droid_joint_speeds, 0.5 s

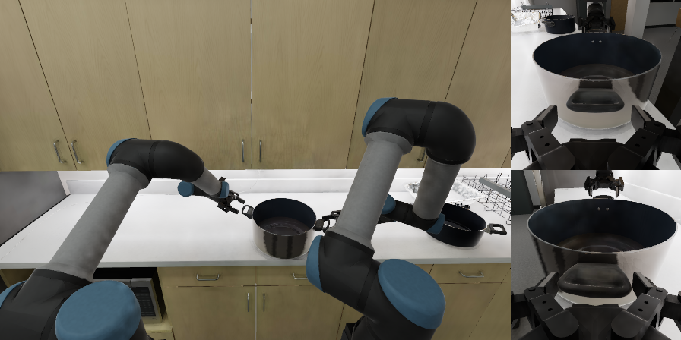R joints -224 -45 111 -109 -33 -142, 548 -344 131, 29 88 -38, 95 -32 1, 85. L joints -193 -25 67 -112 -156 111, 699 28 145, -34 -86 -38, -93 37 0, 85. Camera -300 39 800, 91 -8 -41, -8 -100 0

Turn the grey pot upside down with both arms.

[-0.02, -0.01, 0.07, -0.13, 0.04, 0.08, 0.00, -0.03, 0.01, 0.02, -0.07, 0.00, -0.04, 0.00]
